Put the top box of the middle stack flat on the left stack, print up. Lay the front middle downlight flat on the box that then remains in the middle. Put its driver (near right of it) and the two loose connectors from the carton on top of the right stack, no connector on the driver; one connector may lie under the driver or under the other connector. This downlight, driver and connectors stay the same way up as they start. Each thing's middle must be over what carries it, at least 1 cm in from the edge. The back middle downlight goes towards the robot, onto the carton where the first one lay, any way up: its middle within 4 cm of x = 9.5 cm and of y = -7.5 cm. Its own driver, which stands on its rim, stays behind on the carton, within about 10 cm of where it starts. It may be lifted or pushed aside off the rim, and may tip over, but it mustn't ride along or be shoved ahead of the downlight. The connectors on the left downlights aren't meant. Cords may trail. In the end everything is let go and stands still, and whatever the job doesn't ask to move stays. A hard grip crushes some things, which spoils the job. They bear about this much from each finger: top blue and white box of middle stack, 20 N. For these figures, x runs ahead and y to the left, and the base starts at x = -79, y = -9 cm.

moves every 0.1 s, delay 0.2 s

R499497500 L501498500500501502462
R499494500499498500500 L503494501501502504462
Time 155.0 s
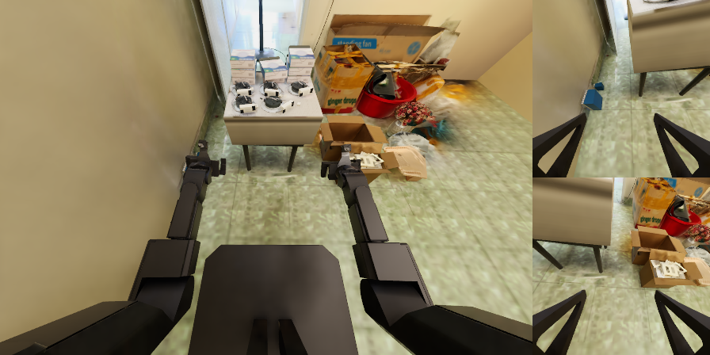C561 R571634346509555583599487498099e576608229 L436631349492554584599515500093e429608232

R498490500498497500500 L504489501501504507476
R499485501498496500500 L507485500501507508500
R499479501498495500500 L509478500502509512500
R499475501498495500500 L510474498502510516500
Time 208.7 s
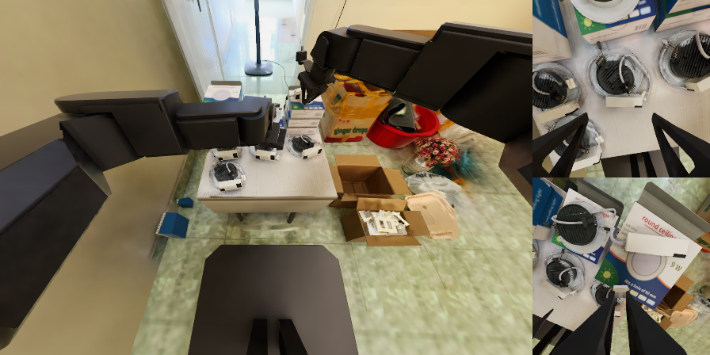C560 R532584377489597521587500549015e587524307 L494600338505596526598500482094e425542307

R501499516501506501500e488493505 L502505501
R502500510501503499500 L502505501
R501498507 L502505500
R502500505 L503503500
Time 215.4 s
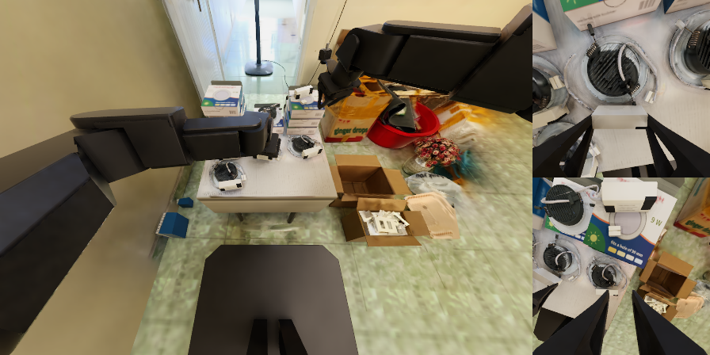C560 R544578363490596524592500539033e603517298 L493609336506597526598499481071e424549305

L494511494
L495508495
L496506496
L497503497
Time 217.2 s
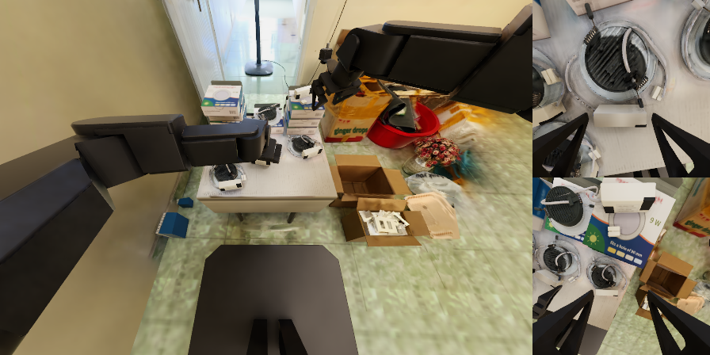C560 R544578363490596525592500539090e604517298 L492612334505597525598500481093e423551303

hold
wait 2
L499490499
L499480498
L494470499502501500500
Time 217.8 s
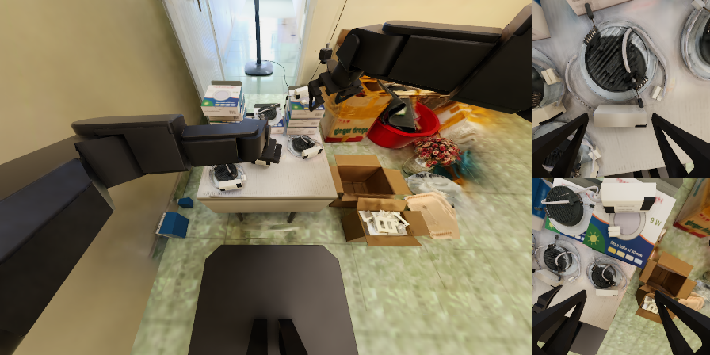C560 R544578363490596525592500539098e604517298 L491611333505597524598500481093e422548304

L488464499504501499500
L486472498503501499500
L480480496503501499500
L474483496505501499500
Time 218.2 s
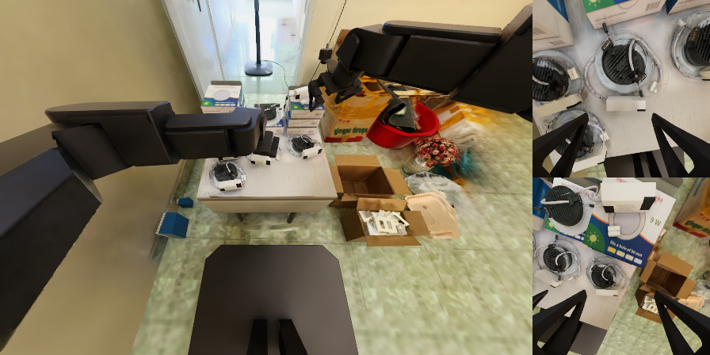C560 R544578363490596525592500539098e604517298 L487601333505596528598500481093e417543303

L468482498506500499500
R495502499 L467482498506500498500
R491504498e494498503 L470480498507501498500e465497477
R487506497 L470480498506500497500
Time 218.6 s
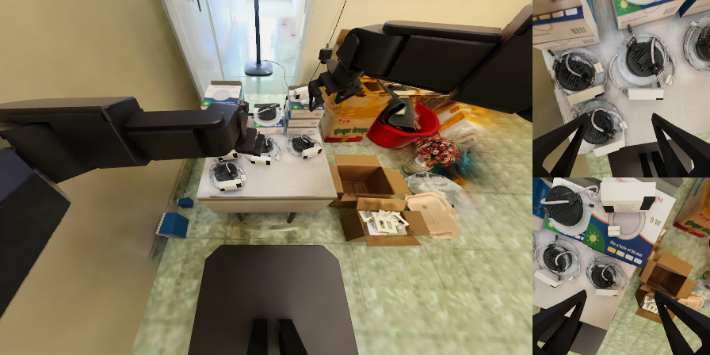C560 R544578363490596525592500539098e603517299 L475596331505594533598501480093e405540297

R480510494 L471485495504500497500
R470513493500499500500 L469487494505500498500
R464517490 L469483497506500497500
R462523487499497500500 L473485497504500497500
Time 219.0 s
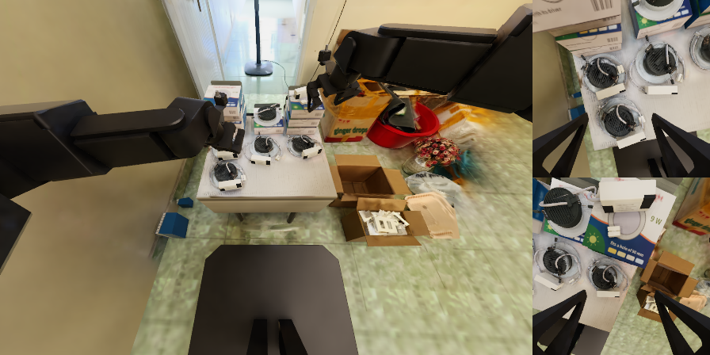C560 R539579362490596527593499536098e600518301 L460589330508590542598501479093e390537286

R462527485 L476487497503500498500
R460527484498497500500 L479488498504500498500
R459526486 L484491498503499498500
R461525487 L488494498
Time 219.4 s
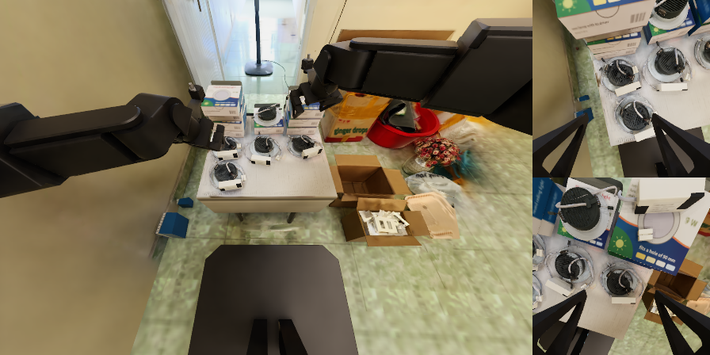C560 R528585359489596527593500536098e593521304 L451584330509588547598501479093e382534278

R461526486499499499500e471526510 L494494499502501499500
R462526487e470527509 L496496500
R460525485498499502500 L498498500
R465519490 L502498501
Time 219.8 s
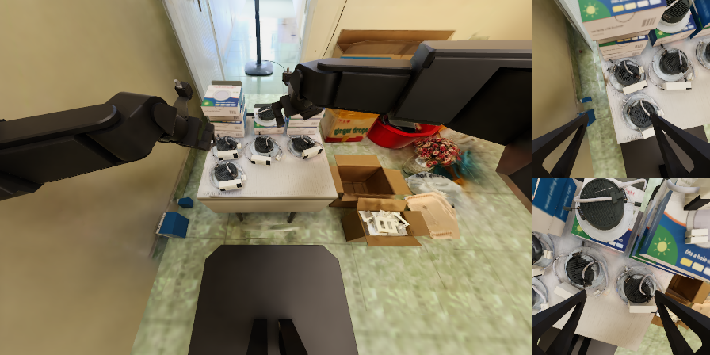C560 R515593355491596527593499537098e584527308 L447583329509587549598501479093e378533273

R476513495 L503498502
R480513495 L503498502
R482513496 L502499501
R480514494
